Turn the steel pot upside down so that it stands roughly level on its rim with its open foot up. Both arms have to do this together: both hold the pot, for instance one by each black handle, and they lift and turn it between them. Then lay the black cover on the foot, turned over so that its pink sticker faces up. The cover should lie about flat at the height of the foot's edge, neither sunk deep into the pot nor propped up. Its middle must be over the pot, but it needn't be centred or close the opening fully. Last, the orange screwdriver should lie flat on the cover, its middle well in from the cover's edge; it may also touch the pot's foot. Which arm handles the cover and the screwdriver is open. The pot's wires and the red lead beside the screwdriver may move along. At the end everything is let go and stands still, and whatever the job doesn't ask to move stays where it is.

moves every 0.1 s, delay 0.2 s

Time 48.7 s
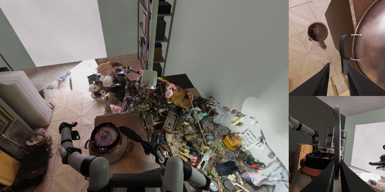C545 R501733375418456537548481586009e588719306 L373775398529595515596472491030e411693330

R485487515517502492491e489511505
R485489514517502492491e488512504
R483491510516501491491
R481492508516501492491
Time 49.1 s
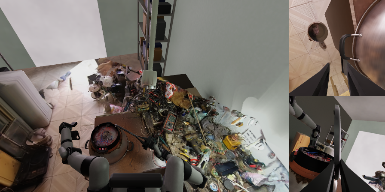C545 R495730380413460529545457578010e585721309 L373775398529595515596472491030e411693330

R483490511517502492491
R483490512517502492491
R483493511517502492491
R483494510517502492491e483512505
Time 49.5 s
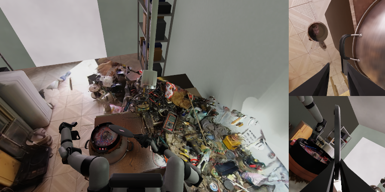C545 R486729382407469519536431563010e580725312 L373775398529595515596472491030e411693330

R483496510517503492491e482512504
R481500507516502492491
R479500505516501492491
R482500508516502492491
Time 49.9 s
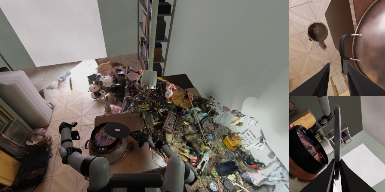C545 R480729385404478515527415545010e575728315 L373775398529595515596472491030e411693330

R483502508516502491491
R483503506516502492491
R484503506516502492491
R486506505516502492491
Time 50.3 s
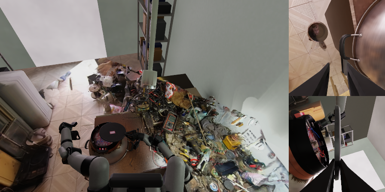C545 R471734386401492512511403521010e569731317 L373775398529595515596472491030e411693330

R488509503515502493491e484510498
R494504503510502497491e488509497
R498504499503501501491
R500506498501500501491
